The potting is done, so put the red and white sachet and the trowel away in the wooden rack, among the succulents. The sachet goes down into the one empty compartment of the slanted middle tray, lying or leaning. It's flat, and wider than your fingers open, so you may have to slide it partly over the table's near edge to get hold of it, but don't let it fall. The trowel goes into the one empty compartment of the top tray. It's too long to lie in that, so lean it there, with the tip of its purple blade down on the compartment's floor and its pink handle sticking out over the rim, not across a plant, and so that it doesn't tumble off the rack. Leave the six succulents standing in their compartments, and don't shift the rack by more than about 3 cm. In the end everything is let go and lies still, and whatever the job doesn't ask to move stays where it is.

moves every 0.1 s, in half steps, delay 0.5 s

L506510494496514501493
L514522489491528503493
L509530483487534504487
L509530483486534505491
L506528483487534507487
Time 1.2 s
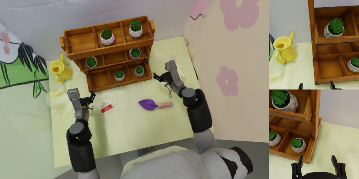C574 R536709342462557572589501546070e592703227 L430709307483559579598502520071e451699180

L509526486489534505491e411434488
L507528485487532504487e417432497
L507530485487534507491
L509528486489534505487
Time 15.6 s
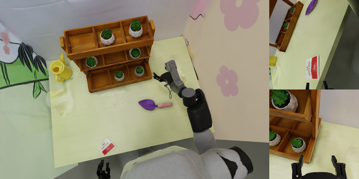C574 R536709342462557572589501546070e592703227 L459736214498555583553571454036e409639158

L495492532488492467500
L496490534488492467500
L496492534488492470500
L498494530491494476500
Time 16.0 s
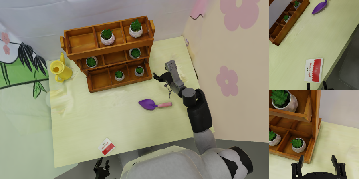C574 R536709342462557572589501546070e592703227 L458734217506564577573550453032e403633172

L498494527493496481500
L498496516496498490500
L500494514497498491500
L500496514495496489500
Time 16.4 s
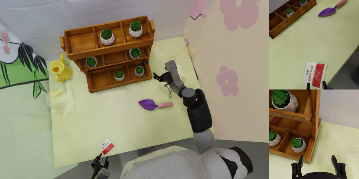C574 R536709342462557572589501546070e592703227 L457734222517569571586525455032e400626185

L498496518496496487500e504480504
L498494518496496487500e504478499
L495496518496496490500
L497496511
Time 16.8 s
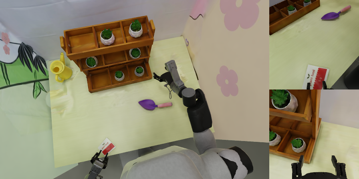C574 R536709342462557572589501546070e592703227 L457733226523570568590512457032e400621192

L500496506
hold
hold
hold
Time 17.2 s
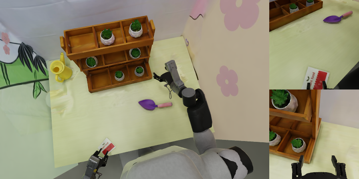C574 R536709342462557572589501546070e592703227 L457733229528571565592501460032e401619193

L508516526
L517532547
L516526546
L512526533
L511536526
L502534517
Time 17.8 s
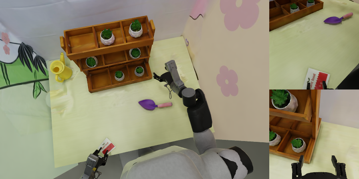C574 R536709342462557572589501546070e592703227 L457733230528571565592500460032e401618193

L497526508
L496516493
L495508480
L495506469
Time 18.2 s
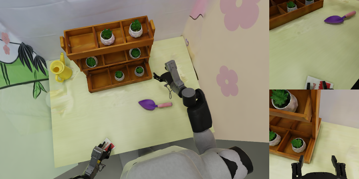C574 R536709342462557572589501546070e592703227 L461740238529571564591500459032e401626183

L495508466
L495508469
L495508477
L495508480
